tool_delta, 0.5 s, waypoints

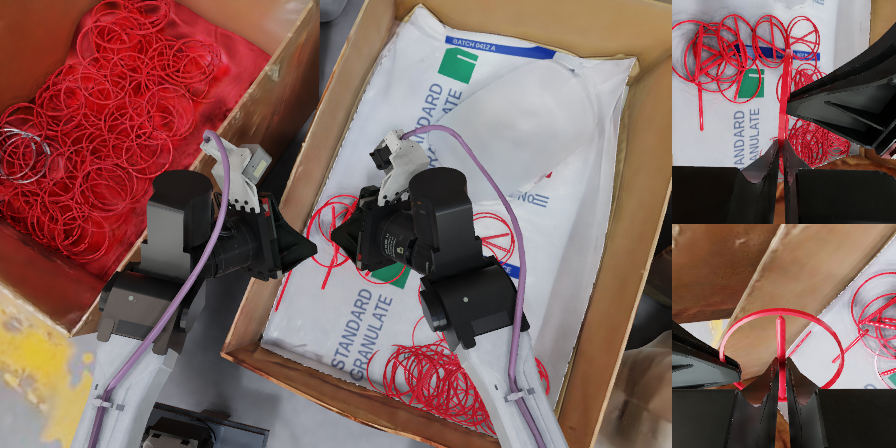R 5 723 117, -65 61 45, 75 58 31, 5. L -38 710 98, 73 57 38, 67 -70 -25, 3. Camera 1097, 0 98 17, 100 0 0

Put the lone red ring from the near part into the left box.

R507498475501500500495 L500501499499500499497
